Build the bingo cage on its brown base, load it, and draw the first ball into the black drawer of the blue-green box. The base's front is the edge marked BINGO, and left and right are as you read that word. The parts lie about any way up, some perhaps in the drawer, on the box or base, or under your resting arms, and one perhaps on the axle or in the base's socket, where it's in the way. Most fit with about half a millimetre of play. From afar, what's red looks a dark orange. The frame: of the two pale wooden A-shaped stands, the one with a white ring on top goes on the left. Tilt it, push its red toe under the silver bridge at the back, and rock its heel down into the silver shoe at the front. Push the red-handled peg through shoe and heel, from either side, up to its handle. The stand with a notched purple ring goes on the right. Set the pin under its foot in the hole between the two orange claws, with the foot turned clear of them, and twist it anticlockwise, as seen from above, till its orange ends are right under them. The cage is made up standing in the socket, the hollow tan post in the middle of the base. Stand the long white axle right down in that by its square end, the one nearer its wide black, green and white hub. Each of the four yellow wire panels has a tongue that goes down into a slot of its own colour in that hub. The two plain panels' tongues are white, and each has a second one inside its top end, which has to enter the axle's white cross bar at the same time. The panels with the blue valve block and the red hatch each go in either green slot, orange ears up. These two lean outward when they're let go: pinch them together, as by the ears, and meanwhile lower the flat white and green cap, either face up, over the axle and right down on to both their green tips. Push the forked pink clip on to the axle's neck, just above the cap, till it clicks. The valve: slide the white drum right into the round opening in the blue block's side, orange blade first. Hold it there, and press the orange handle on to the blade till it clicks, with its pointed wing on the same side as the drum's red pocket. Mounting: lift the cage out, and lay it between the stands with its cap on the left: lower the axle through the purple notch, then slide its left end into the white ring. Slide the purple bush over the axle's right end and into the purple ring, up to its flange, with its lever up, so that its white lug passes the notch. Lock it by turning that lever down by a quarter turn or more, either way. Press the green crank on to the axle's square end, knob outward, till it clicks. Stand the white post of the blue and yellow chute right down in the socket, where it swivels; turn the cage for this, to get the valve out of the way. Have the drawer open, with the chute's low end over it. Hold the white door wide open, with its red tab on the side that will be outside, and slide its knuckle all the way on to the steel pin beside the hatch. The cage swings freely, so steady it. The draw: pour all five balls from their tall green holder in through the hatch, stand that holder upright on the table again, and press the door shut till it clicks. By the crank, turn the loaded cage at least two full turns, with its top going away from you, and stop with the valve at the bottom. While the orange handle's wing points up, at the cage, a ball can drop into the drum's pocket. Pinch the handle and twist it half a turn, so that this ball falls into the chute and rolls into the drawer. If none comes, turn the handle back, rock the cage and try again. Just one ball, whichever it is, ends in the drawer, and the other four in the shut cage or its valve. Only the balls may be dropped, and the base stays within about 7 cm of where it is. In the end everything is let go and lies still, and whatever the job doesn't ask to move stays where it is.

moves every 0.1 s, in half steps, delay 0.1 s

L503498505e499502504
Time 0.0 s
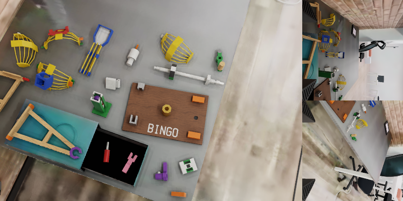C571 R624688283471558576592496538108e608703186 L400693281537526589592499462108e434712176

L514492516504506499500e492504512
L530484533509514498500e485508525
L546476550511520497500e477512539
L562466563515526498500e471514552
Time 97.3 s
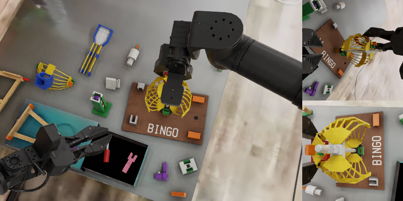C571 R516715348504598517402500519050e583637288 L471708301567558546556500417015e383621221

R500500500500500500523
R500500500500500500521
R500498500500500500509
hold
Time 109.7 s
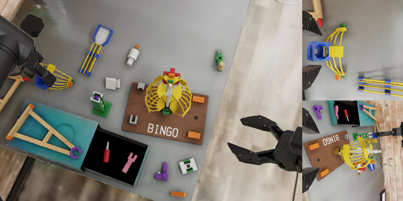C571 R556709302430557543552500585072e644650201 L413737353500600500590500455061e419643279

L500506500
L500506500
L500508500
L502508501
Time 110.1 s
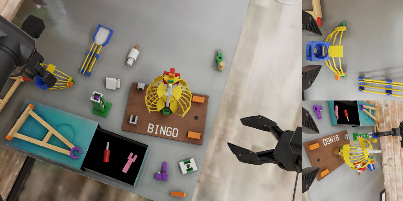C571 R556709302430557543552500585072e644650201 L413738352500600500589500455061e419644280

L502508501
L501508502
L501508502
L503508503
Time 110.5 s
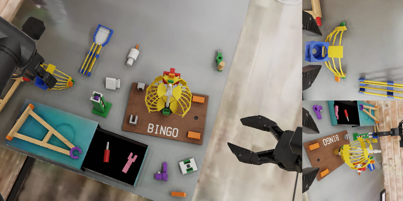C571 R556709302430557543552500585072e644650201 L412740352499600500589501455061e419645280

L503504503
hold
hold
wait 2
L502500501500500500460
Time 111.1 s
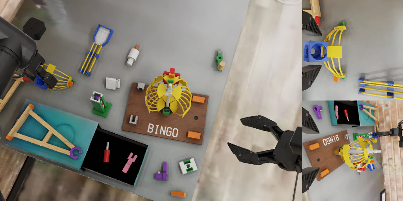C571 R556709302430557543552500585072e644650201 L413741352499600500589501455061e419645280

L502500501500500500460
L502500501500500500460
L500500500500500500461
L500500500500500500461
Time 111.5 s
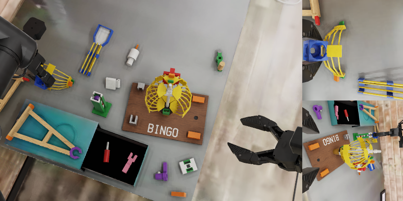C571 R556709302430557543552500585072e644650201 L413741353499600500589501455040e419645280

L500500500500500500461
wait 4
L500488500e500494500
L500464500e499480498
L500456500e497474497
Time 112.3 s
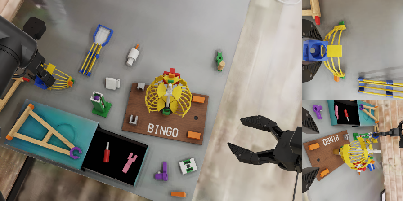C571 R556709302430557543553500585072e644650201 L413739353500600500589500455040e419645280

L498472501e499486498
L498492499
hold
hold
